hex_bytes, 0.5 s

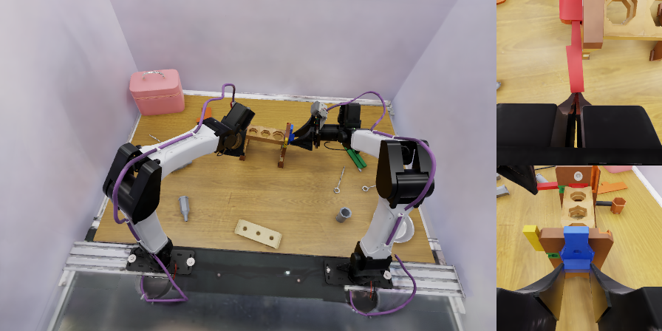R 176 716 582, -96 18 20, 20 -1 98, 34. L -32 726 529, 12 80 59, 98 0 -20, 0. Camera 843, 1 84 54, 100 -2 0

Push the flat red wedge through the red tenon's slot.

7F98097F6800800800FFF8387FD82B800800800FFF
